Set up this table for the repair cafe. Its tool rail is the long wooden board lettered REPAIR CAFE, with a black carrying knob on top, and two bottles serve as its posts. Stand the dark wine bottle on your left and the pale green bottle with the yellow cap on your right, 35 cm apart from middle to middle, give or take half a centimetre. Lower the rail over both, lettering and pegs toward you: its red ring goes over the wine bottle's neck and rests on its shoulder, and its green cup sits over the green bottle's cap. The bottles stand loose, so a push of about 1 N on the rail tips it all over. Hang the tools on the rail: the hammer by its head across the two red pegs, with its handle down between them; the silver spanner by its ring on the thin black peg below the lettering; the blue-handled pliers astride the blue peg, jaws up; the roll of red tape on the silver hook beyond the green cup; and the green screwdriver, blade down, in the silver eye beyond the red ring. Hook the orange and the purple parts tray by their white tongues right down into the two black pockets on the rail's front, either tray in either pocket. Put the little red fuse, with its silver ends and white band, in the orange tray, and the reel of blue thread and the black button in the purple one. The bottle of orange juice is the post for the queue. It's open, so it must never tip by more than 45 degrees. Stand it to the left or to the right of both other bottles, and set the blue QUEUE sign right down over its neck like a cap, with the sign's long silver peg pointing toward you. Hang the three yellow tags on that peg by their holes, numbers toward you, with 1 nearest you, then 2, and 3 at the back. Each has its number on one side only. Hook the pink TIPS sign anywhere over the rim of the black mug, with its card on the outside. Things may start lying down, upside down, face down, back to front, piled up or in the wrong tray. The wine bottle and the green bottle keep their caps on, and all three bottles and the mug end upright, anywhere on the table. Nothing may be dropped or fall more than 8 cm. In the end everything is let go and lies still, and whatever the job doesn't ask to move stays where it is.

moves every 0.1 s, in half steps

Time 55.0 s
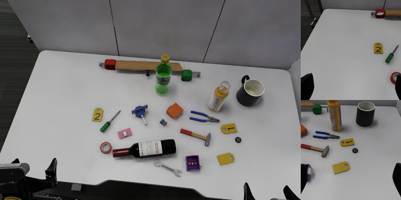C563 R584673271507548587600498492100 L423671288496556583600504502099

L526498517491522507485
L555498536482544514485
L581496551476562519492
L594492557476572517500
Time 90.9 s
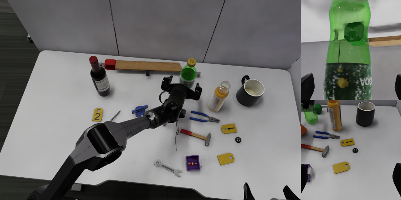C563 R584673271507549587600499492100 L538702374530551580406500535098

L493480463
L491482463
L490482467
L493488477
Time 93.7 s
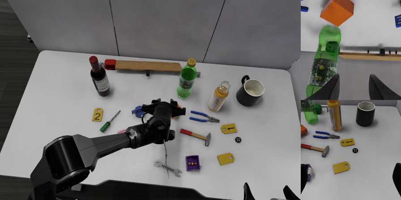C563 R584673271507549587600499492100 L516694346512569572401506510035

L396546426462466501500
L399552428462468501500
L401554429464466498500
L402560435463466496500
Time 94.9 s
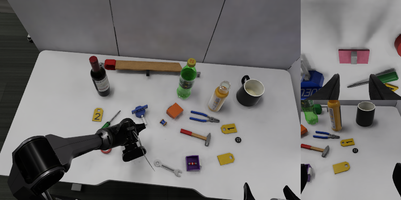C563 R584673271507549587600499492100 L480716325487593534406500465035

L502516498
L500516498
L500516498
L500512498
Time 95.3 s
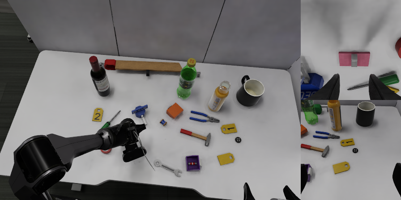C563 R584673271507549587600499492100 L480717325487594533406500465035

L500508500
hold
hold
hold
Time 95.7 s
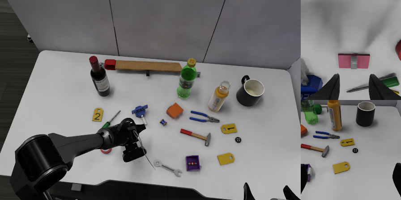C563 R584673271507549587600499492100 L480718325487594532407500464035

hold
L497518506
L495536513
L494546517
L492546519
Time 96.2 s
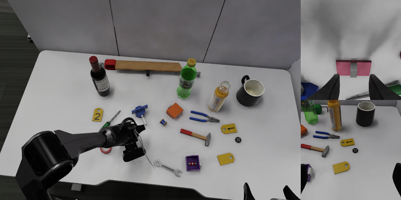C563 R584673271507549587600499492100 L479724326487594531407499464035

L494534517
L496526515
L497520512
L497520510
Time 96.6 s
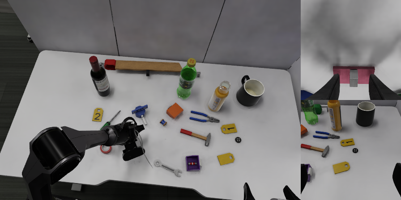C563 R584673271507549587600499492100 L479729328488594531407499464035

L499512506
L498506504
hold
hold
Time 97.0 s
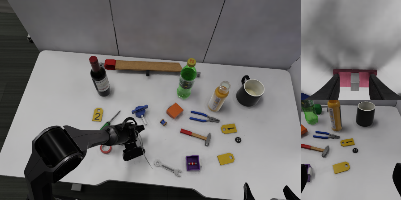C563 R584673271507549587600499492100 L479730329488594531407500465035

L498500502502500502465
L498500502502500502465
L498498502500500500480
L498500502500500500492
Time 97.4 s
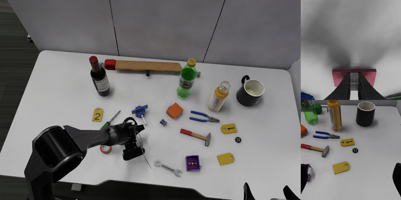C563 R584673271507549587600499492100 L479730329488594532407500464009

L500500500500500500492
L500500500500500500492
L500478498
L500458498
L500436498
L500422500
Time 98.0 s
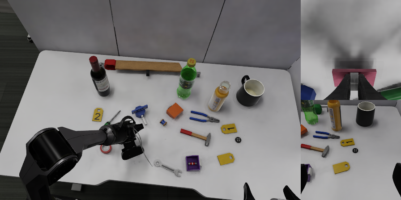C563 R584673271507549587600499492100 L478725329487594531406499465009

L504440502
L506462503
L504480502
L506484501
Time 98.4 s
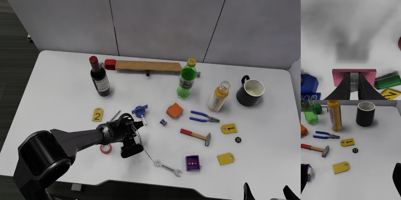C563 R584673271507549587600499492100 L478721329487594531407499464009

L506486503
L506486503
L506488501
L504492502
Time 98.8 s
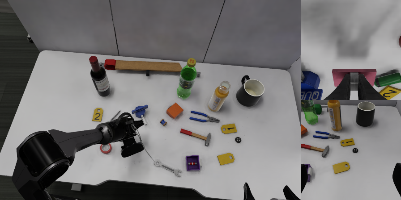C563 R584673271507549587600499492100 L478719329487594532407499464009

L502496500
hold
hold
hold
R488476518497506525487 L529478505506498485492
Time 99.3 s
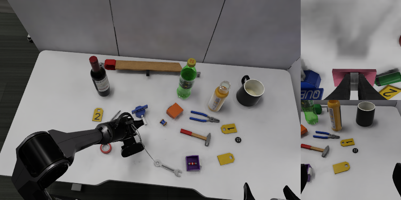C563 R584673271507549587600499492097 L479718329488594532407500464009

R476452535492510551487 L556454511513494470492
R467434556490516570493 L595444521518488447492
R460426571489520578500 L624444527522484431492
R458432584487524578500 L638446528518484419492
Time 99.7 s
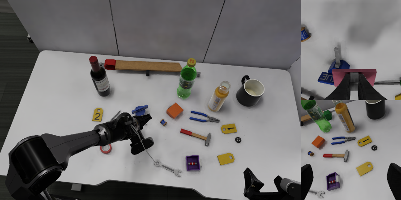C563 R579664280496557582592534481087 L492711332510591540413527460009

R457438592483526579500 L644444525514486416492
R452446601481528575500 L641436519510488414492
R450452607481530575500 L639430515504492415492
R447464615479534573500 L632426508496496414492
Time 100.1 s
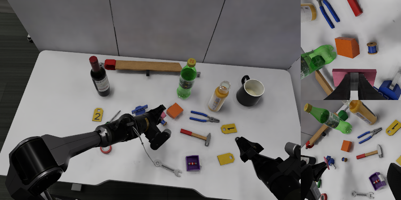C563 R571657296483563576565565461087 L514701335545576547437565457009

R450476621476534567500 L627426503492498414492
R440494624474534566500 L619426498484502415492
R437506627471534564500 L610422493478506416492
R438522620474530555500 L599420488472514419492
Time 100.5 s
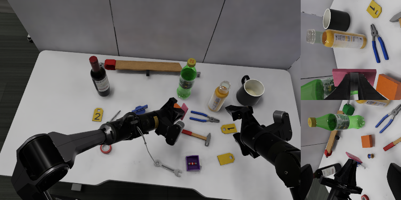C563 R562658316474568569530573439087 L534689334575551542471582451009

R441530612479528547500 L587420489470518421492
R454534588486520532500 L568422498465522424492
R464528571492514521500 L555424501465526426492
R479514543499506510500 L532438514468528435492
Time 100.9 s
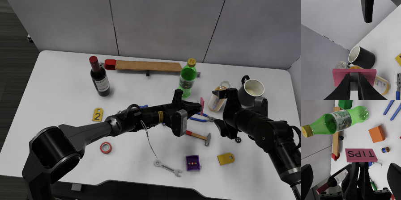C563 R554665329470570564510570429087 L546677335594521527500579439009

R489502524 L513448527471528445492
R495492511 L503470522480520466492
R497492506 L497486510488512481492
R497492506 L498498500493506493492
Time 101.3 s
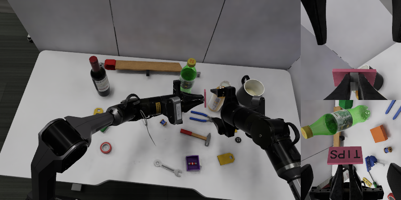C563 R554666331470570565509570429087 L547672339598506518508572431009

R497492506 L500500496495504495492
R497494506 L500502498496504497492
R498498504 L500502498498504496492
hold
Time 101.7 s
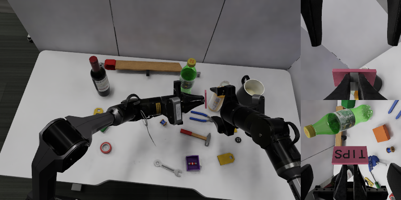C563 R553665331469569566508571430087 L547672338598505517508571430009

hold
hold
hold
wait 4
R497508506
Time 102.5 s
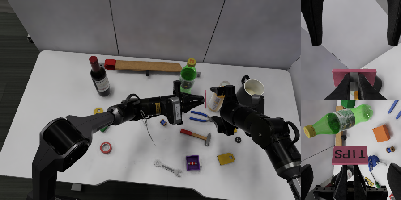C563 R553665332469569566508571430087 L547672338599504516508571430009

R492516515
R488522520
R486524520
R486524520
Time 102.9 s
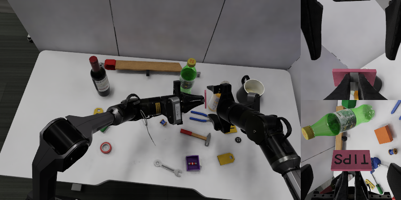C563 R552668335469569566509571430087 L547672338599504516508571430009

R488522518500498498500
R492518513
R493514511
R493512509
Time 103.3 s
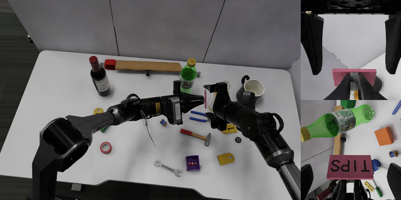C563 R550671337469569565510571430087 L547672338599504516508571430009

R493510509
R493510509
R493510511
R495510509
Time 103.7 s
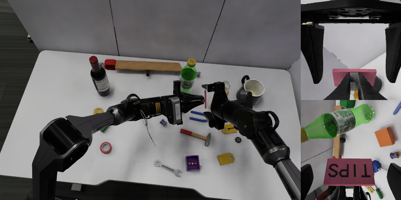C563 R549673339469569565510570430087 L547672338599504516508571430009

R497504506
hold
hold
hold
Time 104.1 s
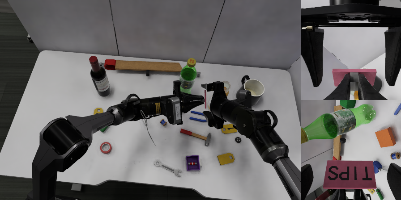C563 R549673340469569565510571430087 L547672338599504516508571430009

R498500498500498500460
R498500498500498500460
R500500498500500500471
R500500500500500500490
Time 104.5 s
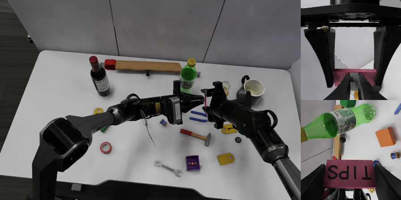C563 R549673340469569565510571430053 L547672338599504516508571430009

R500500500500500500490
R500500498500500500490
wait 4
L500500500500500500524
L500500500500500500524
L500500500500500500517
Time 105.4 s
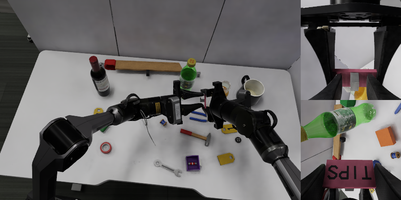C563 R549673340469569565510571430053 L547672338599504516508571430030

hold
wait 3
L492500499
L483500496
L477500495
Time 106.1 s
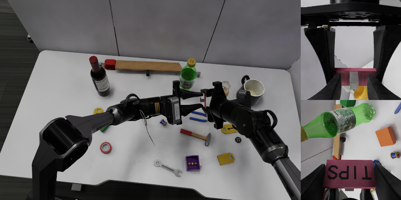C563 R549673340469569565510571430053 L546673338599504516508571430031

L473500493
L467494490
L462492488
L473492489
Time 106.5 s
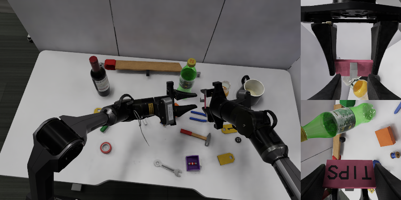C563 R549673339469569565510571430053 L541673338598505517509571430031

L475494491
L475494491
L474496489
L476494489
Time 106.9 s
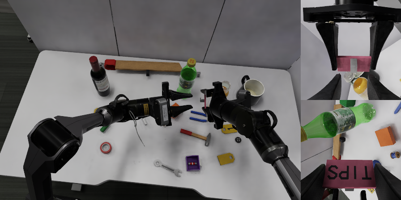C563 R549673339469569565510571430053 L537673337599504516509571430031

L479494490
L479496490
L479496490
L485496492
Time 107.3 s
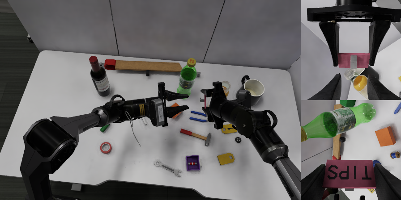C563 R549673339469569565510571430053 L534672336599504517509571430031

L491494493
L495494493
L495496493
L497496492
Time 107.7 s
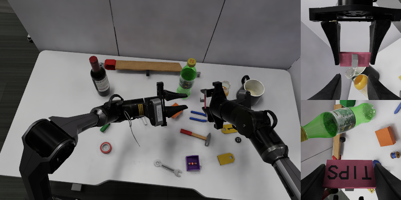C563 R549673339469569565510571430053 L534672337598504517509571430031

L497496494
L498496496
L498498496
hold
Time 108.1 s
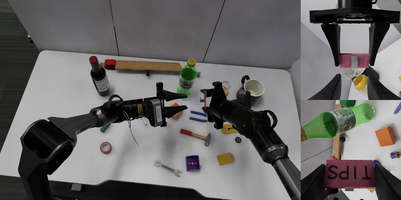C563 R549673339469569565510571430053 L533672336599504516509571430031

hold
hold
hold
R519506506491512509490 L469490498500494502500
R535512510484524516490 L441478493498490504500
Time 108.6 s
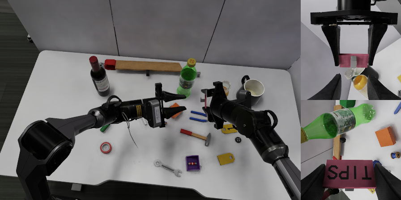C563 R550673340470569565507570429053 L531671335598504517509571430031

R558518517478532521490 L415456496499476506500
R569524522475534523490 L403440502495464509500
R580530527473534525490 L396434507491452507500
R584532528473534525490 L393434513486446504500
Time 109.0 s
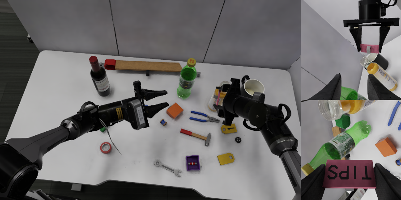C563 R563677344474573563484561422053 L515659333593508535519572434031

R588534530473532525490 L385442516480442498500
R590534529475532525490 L381448514477440495500
R592536531475532527490 L374458509471440491500
R592536531475534527490 L372466505468440488500
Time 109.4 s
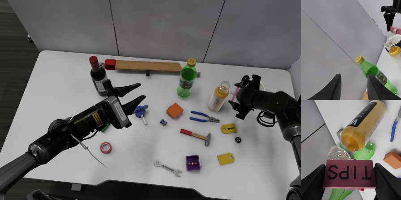C563 R579682349477578558461548421053 L495648334578510562541566437031

R592538529475532527490 L371480498461440481500
R590538529473532527490 L368490490459442477500
R590542527473532527490 L372504477452446470500
R588542528473532527490 L377514467450450466500
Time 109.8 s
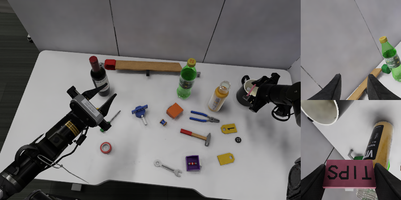C563 R596688355478582553441532426053 L474644331557515581568547444031

R586548526475532527490 L394524456445456460500
R584550524475534527490 L407532449440462457500
R577556521475534527490 L435532447442472457500
R571562520473532527490 L458530449447480458500
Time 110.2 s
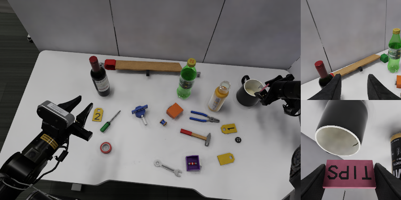C563 R610696361477585548423515438053 L459647322544528586587513452031

R550564512477528525490 L482520466465492474500
R531562504478522521490 L494508483482498488500
R514542498486514514490 L502500496494500497500
R502520496491506509490 L502494500
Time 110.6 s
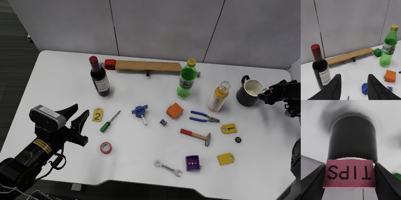C563 R617705362476587543415503447053 L457649319544533584588501453031

R497506494495500505490 L502494500
R496504497 L502494500
R496504497 L502496500
R495504495
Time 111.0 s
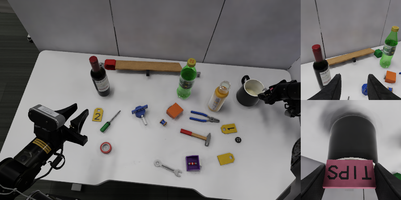C563 R617704362475587543415502448053 L457649319543533584589500454031

R497504494
R498504496
hold
hold
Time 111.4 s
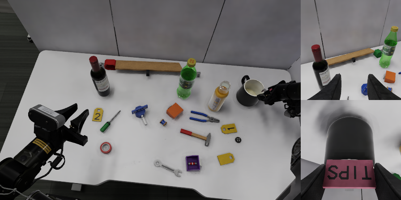C563 R616705361474587542415500447053 L457648318544533584589500454031

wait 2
R500508500
R500516500
R500522502500498498490
R498526502
R498522502
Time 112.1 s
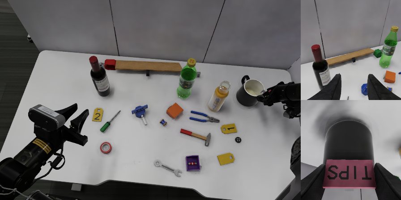C563 R616708361473588540415499447053 L457648318544533584589500454031

R500518502
R500514502
R500512502
R500512502
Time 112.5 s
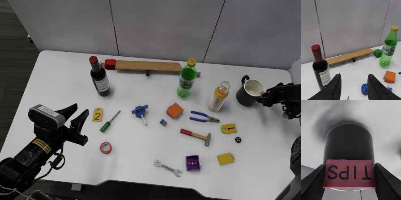C563 R616709361474588540416499446053 L457648318544533584589500454031

R500512502
R498512502
R500516502
R500520504
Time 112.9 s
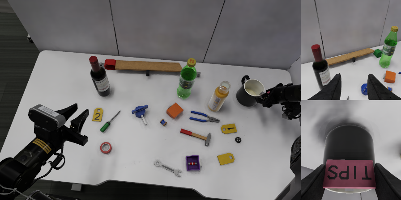C563 R616710361474588540416500446053 L457648319544533584589500454031

R498518502
R498516502
R498510500
R498506500
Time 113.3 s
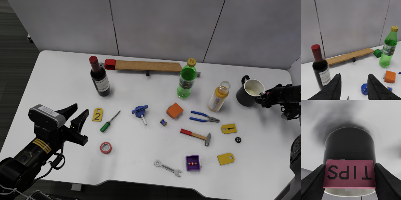C563 R616711361474588540416500446053 L457648319544533584589500454031

R498506500
R498506500
R498504500
hold
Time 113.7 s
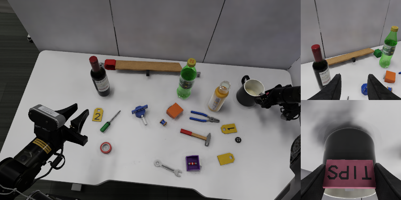C563 R616712361474588541415500447053 L457648319544533584589500454031

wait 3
R500500502
R498500502500498502490
hold
hold
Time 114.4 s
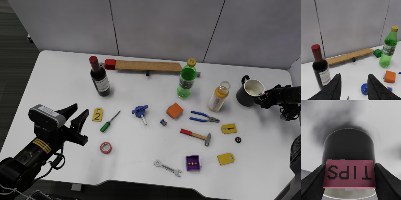C563 R616713361474587541416500446053 L457648319544533584589500454031

R500500504
R502504504
R500504504
hold
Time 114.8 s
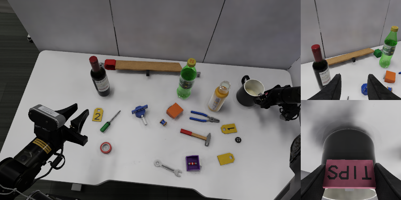C563 R616714362473587541416499446053 L457648319544533584589500454031

R502500502502500500516
R502498502502500500516
R502498502500500500510
hold
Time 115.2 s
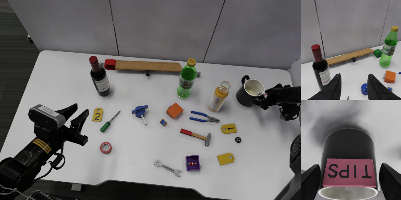C563 R616713362473587541416500446068 L457648319544533584589500454031

hold
hold
R507484489
R511468478
R516448470
